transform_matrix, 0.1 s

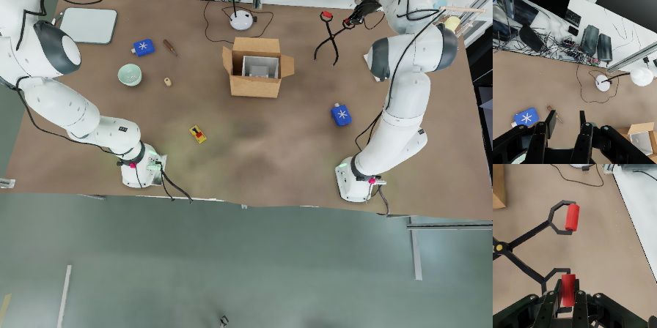R 698 -455 214, 16 35 -92, 98 -20 9, 21. L 644 577 485, 43 -41 -80, -5 -90 44, 38. Camera -317 -10 1201, 26 1 -97, 6 -100 1
right matrix: 0.156 0.975 0.157 0.698 0.913 -0.203 0.353 -0.455 0.377 0.089 -0.922 0.214; gripper: 0.021
left matrix: 0.900 -0.052 0.433 0.644 0.146 -0.899 -0.413 0.577 0.410 0.435 -0.801 0.485; gripper: 0.038

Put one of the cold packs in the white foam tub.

right matrix: 0.151 0.983 0.102 0.702 0.919 -0.177 0.352 -0.469 0.364 0.041 -0.930 0.175; gripper: 0.000
left matrix: 0.876 -0.144 0.460 0.637 0.100 -0.879 -0.466 0.597 0.471 0.454 -0.756 0.451
